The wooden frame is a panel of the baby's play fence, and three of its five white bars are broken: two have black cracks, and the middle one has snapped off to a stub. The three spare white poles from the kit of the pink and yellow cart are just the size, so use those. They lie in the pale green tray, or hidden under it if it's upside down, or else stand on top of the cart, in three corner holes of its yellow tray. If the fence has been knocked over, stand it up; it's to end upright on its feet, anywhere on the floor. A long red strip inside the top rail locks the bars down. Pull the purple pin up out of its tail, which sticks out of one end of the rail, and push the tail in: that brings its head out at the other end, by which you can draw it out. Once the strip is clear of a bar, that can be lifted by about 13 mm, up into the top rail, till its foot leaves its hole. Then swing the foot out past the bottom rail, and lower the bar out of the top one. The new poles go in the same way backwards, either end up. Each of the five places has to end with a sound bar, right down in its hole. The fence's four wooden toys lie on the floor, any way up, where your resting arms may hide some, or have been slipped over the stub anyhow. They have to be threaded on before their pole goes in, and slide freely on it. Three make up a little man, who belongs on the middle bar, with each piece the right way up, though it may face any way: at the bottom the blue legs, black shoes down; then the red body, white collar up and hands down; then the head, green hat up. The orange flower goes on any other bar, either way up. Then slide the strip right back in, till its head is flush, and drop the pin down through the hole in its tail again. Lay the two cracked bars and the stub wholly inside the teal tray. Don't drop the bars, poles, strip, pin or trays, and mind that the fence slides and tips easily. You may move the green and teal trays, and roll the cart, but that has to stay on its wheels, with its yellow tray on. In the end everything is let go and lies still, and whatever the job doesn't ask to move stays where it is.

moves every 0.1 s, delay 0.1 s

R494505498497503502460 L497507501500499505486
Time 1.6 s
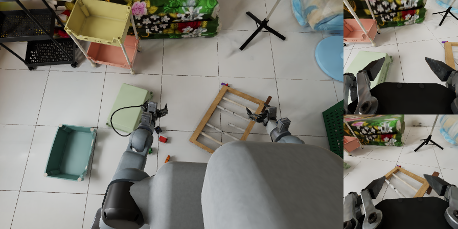C575 R613741333481556581597499524102e627680184 L481747339515554583598502481102e442691194

R488510496494506505460 L494514502500497509486
R476515499489507505464 L494521503499496511489
R471518502486508503483 L493524504500496512500
R477506506493504502493 L497515503500498507500e496504511
R476508506492503501500e501510520 L497514503500498506500e494503511
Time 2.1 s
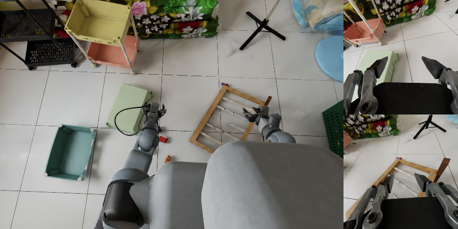C575 R606749332486568572599507512058e622686188 L477755340501555583597518486088e445693197

R476518504486506499500e531499537 L491515506501498511500
R474511506491503500500 L495514503500499508500
R476512505490501498500 L496514502500498507500
R472520503485505499500e538490562 L491515504501497511500
R480513505490502497500 L496514503500498508500e501505511
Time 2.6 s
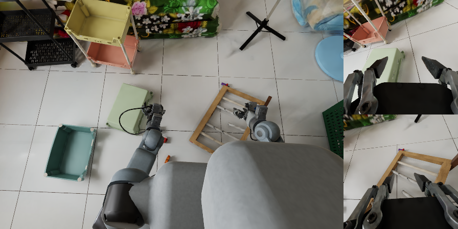C575 R595757334492582557600509500057e631687204 L473761342489554584594533491088e445695201

R479513507490502497500 L495514502500498508500e500505512
R475521504485506498500e500505558 L491515503501497512500
R479511508491503498500e501501546 L495514501500498509500
R481512508491504498500 L496515500499498510500
R477520504485507498500 L490515501500496515500e508508516
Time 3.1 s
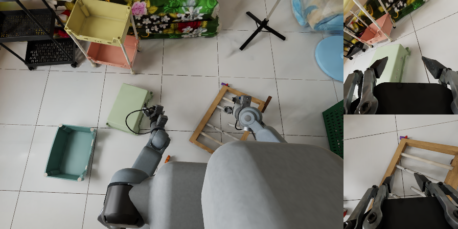C575 R585765336499592540599505491057e635687229 L469767343477550583587549495088e448698206

R480512506491504499500e487505539 L497513500500498509500e502505514
R485510508492505497500 L498513500499498510500
R482518503486508496500 L491513500500496515500
R468519505484510498500e459509550 L494518498499496517500
R476518505485511497500e466499551 L493519496498496517500
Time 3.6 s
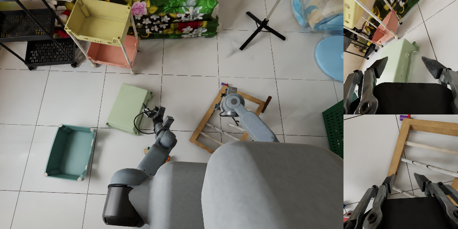C575 R573773337505598517597499478057e621693247 L465773343460541582573568501088e454702212

R490510506492507496500 L496513498498497510500e505505517
R490509503492507497500 L496511498498497509500e504504519
R488511500490509497500e479493531 L494508500499497513500
R485508503492508498500e486487535 L498511498499498511500
R494506503494508495500 L498511497499498510500
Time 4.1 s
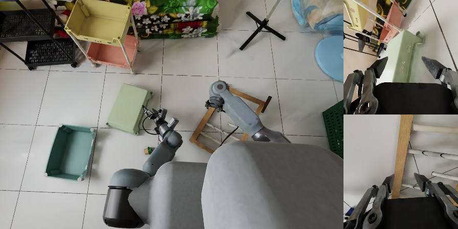C575 R564779338510599497593490464057e609692265 L462778341447533578556583504088e460705220

R495506500494508496500 L495509497499497510500e508503518
R494504501495507497500 L498508498499497508500e506503519
R497504502496506497500e493486523 L499505501499499508500
R498503501497504497500 L499505500499499505500
R498502501498504497500 L498505499499499505500
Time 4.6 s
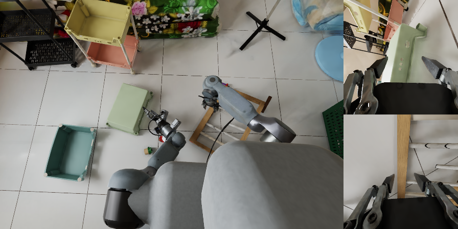C575 R561782338513598486587482454057e605686278 L460782340439525575543590505088e465706227

R495503499497506498500e491490516 L497504499499498507500e506501515
R494503499496507498500e489488518 L497505499499498508500e508501518
R501501503498504497500 L500503502500500505500
R502500502 L501502501
hold
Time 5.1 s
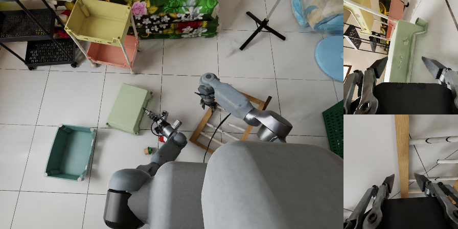C575 R559783338515597481582477447057e601682283 L459784339435520573535594505088e468707232

hold
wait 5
R501509498 L496501505
R503518497 L491501510
R505524494 L487501513
R505523493e499496505 L486501511
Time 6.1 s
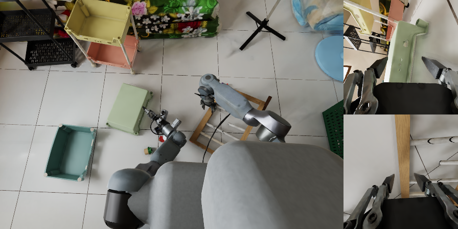C575 R559787338515597481582477447057e600682284 L458784342436520574535594505088e468707234

R504517494e500493508 L489502508
R508512499 L492502506
R506511500 L493501504e492499509
R503510498 L493501503e491499509
R501508496e499495505 L496499504
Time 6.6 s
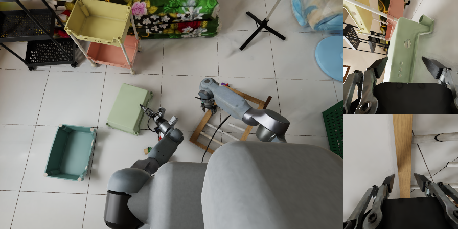C575 R561794336515597481582477447057e599681285 L454784345435520573535594505088e466706238

R501508496e500494506 L497500503
R506506500 L495501503
R505507500 L494501503
R502507499 L495501503
R501505498500499500460 L496501501500499500460
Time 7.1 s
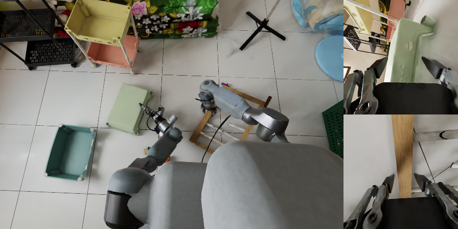C575 R562798336515597481582477447057e599680286 L453784347435520574535594505088e465706240

R500503497499499500460 L497501500500499500460e495499505
R499502497499499500460 L498501500499500500460e495499504
R499502498500500500465 L499501501499501500460
R499502498500500500465 L499502500499500500460
R499502498500500500465 L499502498500500500460
